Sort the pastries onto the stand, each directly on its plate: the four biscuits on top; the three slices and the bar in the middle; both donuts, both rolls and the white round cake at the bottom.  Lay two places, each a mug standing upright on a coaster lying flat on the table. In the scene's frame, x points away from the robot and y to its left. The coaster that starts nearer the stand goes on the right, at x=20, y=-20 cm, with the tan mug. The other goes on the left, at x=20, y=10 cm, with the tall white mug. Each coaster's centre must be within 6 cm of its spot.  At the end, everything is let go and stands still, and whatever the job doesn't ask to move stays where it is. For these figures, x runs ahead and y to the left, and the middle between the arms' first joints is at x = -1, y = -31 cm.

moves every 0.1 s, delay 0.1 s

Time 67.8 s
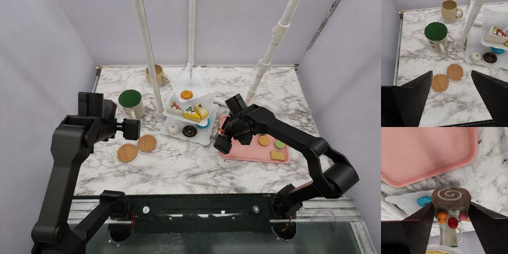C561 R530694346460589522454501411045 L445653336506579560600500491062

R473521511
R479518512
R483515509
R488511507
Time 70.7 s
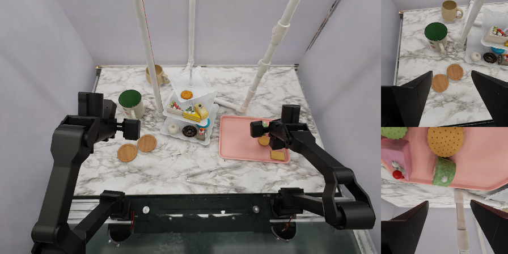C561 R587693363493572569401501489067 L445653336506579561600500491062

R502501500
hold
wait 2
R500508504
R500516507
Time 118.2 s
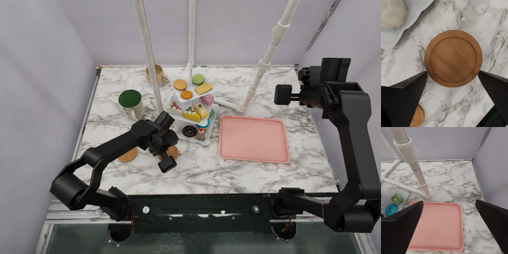C561 R594641360502572570600499497084 L480705325513599507548500412079

L514523492500504501500
L506522496
L502517499
L500508500500500500514
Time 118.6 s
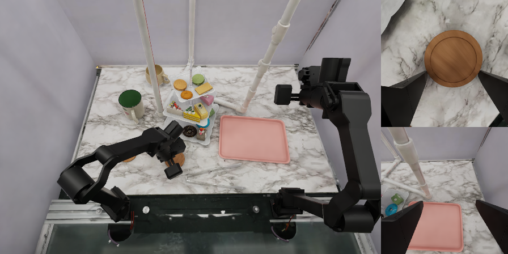C561 R594641360502572570600499497084 L484713323512599506545500411079

L500503500500500500507
L500500500500500500505
hold
hold
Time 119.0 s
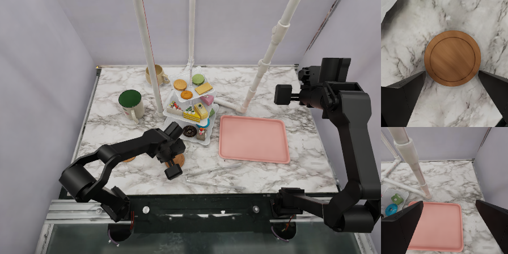C561 R594641360502572570600499497084 L484714323512599506546500411085

hold
L496493498
L492485496
L490474495
L492467496
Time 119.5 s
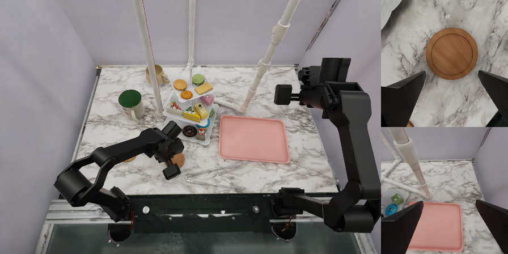C561 R594641360502572570600499497084 L481708322512599506545500411085

L490470499500496500500
L485478500499492500500
L473489502499483500500
L463496504500475499500
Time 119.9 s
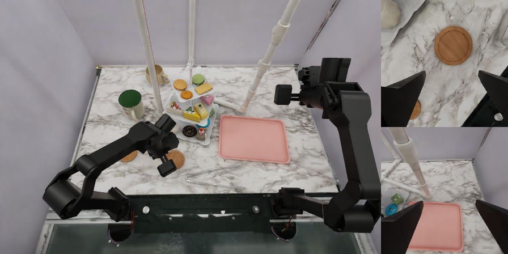C561 R594641360502572570600499497084 L475698322511599507555500416085

L449500505499464500500
L441500507499457500500
L440500507500454500500
L443500506500456499500
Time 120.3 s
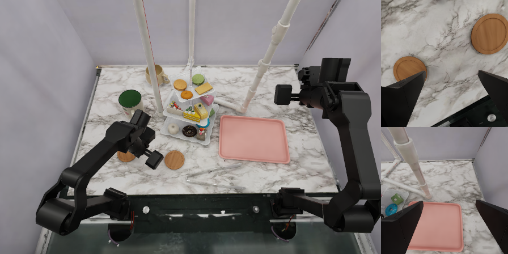C561 R594641360502572570600499497084 L454698325506599512591500458085

L453499505500464499500
L462500503500470499500
L475500502500480500500
L483500502500486500500
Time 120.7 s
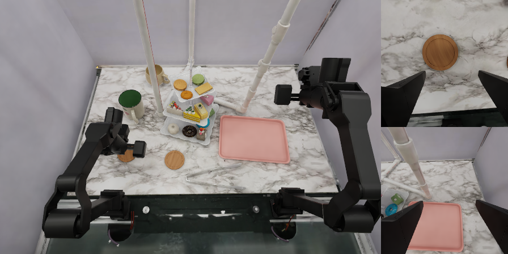C561 R594641360502572570600499497084 L438698327500599514600500502085

L492500501500494500500
L498500500
hold
hold
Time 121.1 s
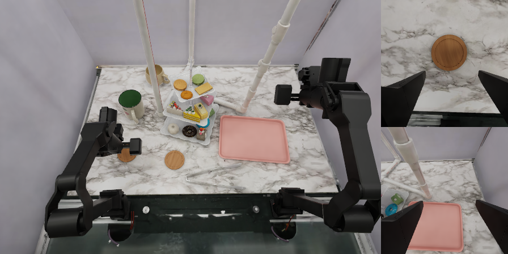C561 R594641360502572570600499497084 L437698328499599514600500505085

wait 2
L500507499
L500515498
L499524496
L499529496
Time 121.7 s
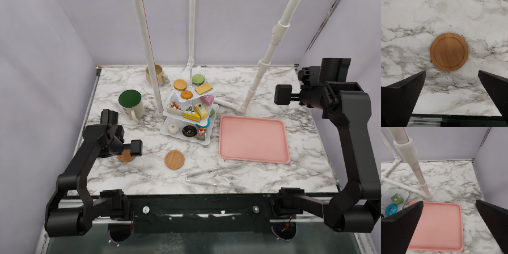C561 R594641360502572570600499497084 L436703327499599514600500506085

L500527500
L500521505
L499515508
L499511508
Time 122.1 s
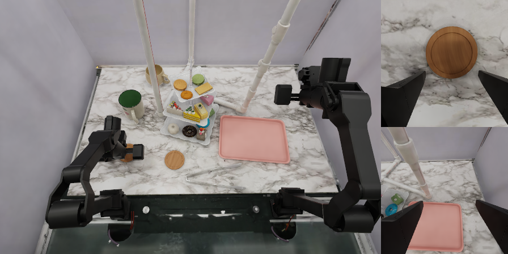C561 R594641360502572570600499497084 L436712328499599514600500506085

L500507506
L500504504
L500503501500500500495
L500501500500499500495
